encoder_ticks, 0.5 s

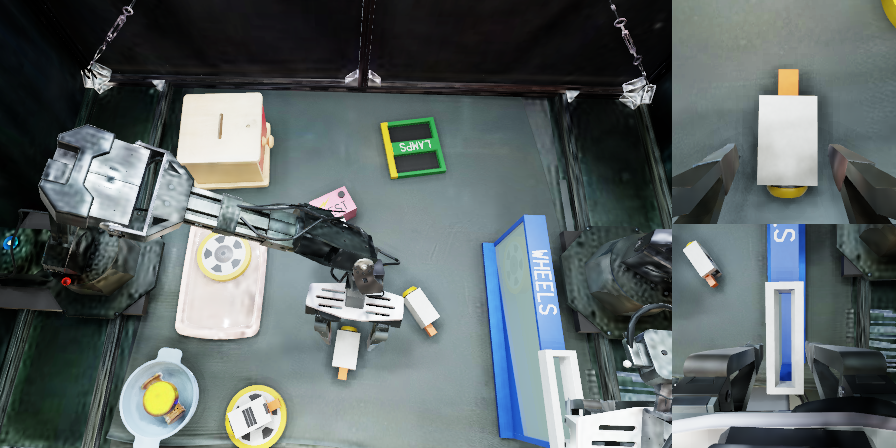R joints 56 -6 11 -12 99 147, -209 -277 218, 33 3 -94, 0 -100 -3, 35. L joints -3 31 -2 -27 63 -75, -124 14 33, -42 3 -91, 10 99 -1, 61. Camera -201 28 784, 36 2 -93, 4 -100 -1
2682,1985,2174,1908,3172,3723,35,2013,2406,2031,1736,2763,1197,61

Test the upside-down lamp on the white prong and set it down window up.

2682,1985,2174,1908,3172,3723,36,2013,2418,2029,1734,2766,1201,61
